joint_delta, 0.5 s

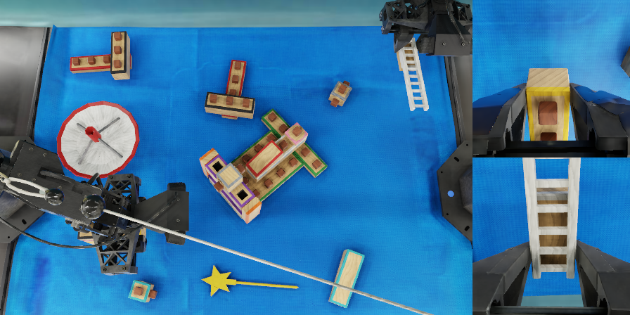R joints -67 7 29 6 59 -160, 287 -320 63, -9 4 -100, 1 100 3, 31. L joints -15 -5 42 -2 47 -18, -82 180 68, -5 -10 -99, -100 -5 5, 31. Camera -174 -5 791, 30 2 -95, 2 -100 -2

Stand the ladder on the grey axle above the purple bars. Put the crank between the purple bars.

R550493483641590540469 L464477457460410482469
